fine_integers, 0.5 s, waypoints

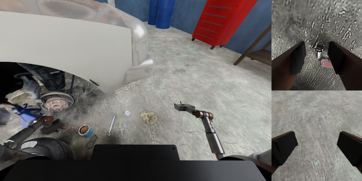R 657 -451 187, 72 2 -69, 1 -100 -2, 72. L 461 783 18, 9 10 -99, 70 -72 -1, 40. Base. Head 0 48. Camera 153 0 969, 67 0 -74, 0 -100 1
65714,-45116,18716,-28716,7,-12284,7187,46089,78315,1841,-28500,-11603,-1900,3958,0,0,0,0,8456

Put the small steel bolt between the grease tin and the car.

65705,-45126,18714,-28718,5,-12280,7187,46111,78282,1654,-28504,-11620,-1906,3764,-1,-1,-6,0,8458
